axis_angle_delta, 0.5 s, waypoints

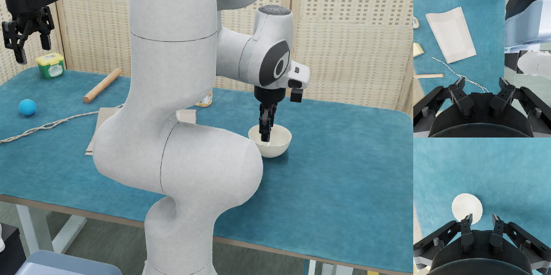R 485 -293 122, 17 1 -99, -98 -7 -17, 50. L 331 251 310, 0 1 -100, -100 1 0, 85. Camera -507 -474 739, 79 28 -54, 33 -94 0

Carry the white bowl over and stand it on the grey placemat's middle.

right position: 0.3 -0.1 -0.8; rotation: -0.15 0.72 0.68 0.2; gripper: 5.0
